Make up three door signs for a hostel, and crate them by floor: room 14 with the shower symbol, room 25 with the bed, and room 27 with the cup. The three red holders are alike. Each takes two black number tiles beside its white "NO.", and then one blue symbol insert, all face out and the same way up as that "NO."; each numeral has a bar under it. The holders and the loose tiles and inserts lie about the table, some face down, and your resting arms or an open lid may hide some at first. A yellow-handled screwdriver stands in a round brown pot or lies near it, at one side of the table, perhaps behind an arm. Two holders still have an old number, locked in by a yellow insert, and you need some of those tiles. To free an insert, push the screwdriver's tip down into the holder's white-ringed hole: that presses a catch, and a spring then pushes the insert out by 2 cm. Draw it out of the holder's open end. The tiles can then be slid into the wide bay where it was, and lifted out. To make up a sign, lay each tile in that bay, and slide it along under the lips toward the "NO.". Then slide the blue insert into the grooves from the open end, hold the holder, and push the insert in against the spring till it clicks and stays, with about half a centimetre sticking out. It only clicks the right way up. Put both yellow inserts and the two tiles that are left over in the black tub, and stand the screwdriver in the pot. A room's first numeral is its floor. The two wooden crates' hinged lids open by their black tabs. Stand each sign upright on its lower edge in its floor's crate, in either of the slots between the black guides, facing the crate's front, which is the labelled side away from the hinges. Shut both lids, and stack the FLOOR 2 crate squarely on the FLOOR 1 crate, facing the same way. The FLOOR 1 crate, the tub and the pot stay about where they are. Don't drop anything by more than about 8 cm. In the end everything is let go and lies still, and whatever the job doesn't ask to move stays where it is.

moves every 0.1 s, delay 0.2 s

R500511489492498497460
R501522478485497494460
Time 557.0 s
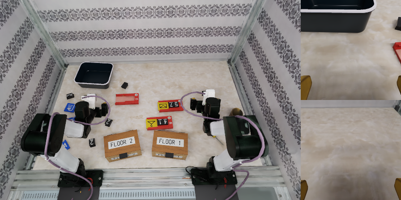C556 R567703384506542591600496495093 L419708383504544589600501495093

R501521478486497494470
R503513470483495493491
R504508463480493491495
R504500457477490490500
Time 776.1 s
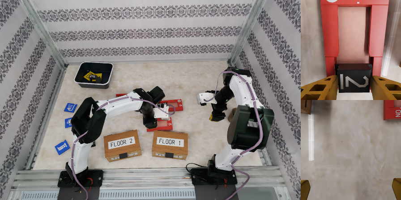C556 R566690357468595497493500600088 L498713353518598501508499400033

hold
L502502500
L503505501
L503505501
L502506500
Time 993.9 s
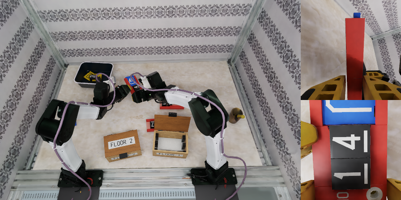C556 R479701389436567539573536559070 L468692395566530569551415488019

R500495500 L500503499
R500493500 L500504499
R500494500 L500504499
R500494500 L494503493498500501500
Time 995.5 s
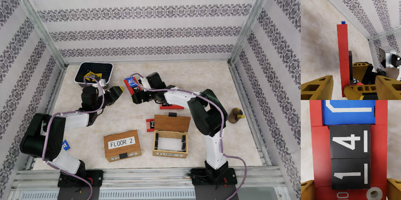C556 R479702388435567536572537559070 L459685386565527571550414486044

R500496501 L507512504497501503500
R501498501 L505513505497501503500
L505511505498501503500
L503508506
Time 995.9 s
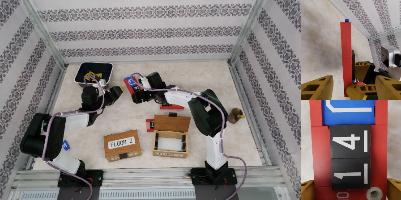C556 R479701388435566537572537559070 L459686386565528570550414487044

L503505505
L503505506
L503505505
L503505504
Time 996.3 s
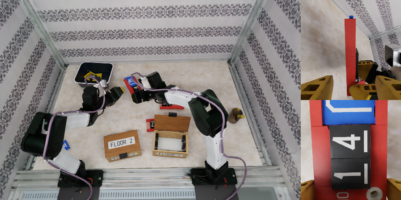C556 R479701388435566537572537559070 L459687386565528570550414488044

L502505502
L500505501
L499504501
L499502500
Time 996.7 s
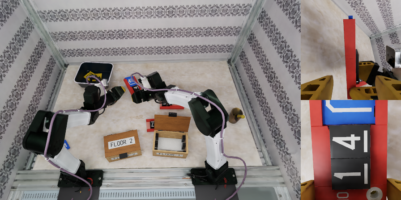C556 R479701388435566537572537559070 L460688387566529569551415487044

hold
hold
hold
hold
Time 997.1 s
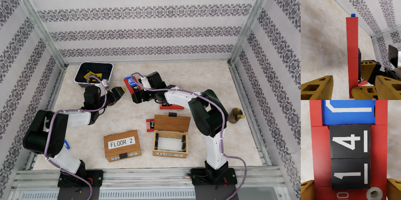C556 R479701388435566537572537559070 L460688387566530569552415487044

L504502505499499500500
L508505510498498500500
L512507513497498500500
L511508512497498499500
L509506510497498499500
L507505508498498498500
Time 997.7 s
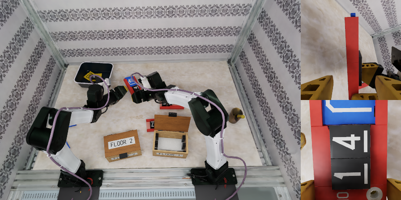C556 R479701388435566537572537559070 L464690390566532569553416488044

L505502507
L504501506
L504500507499499498500
L506499508
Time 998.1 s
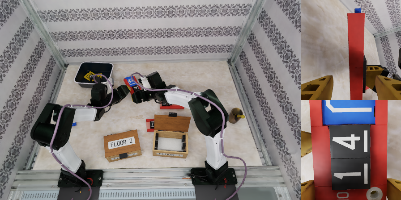C556 R479701388435566537572537559070 L466693392565533568554416489044

L507500507
L505501505
L502500503
L500498503
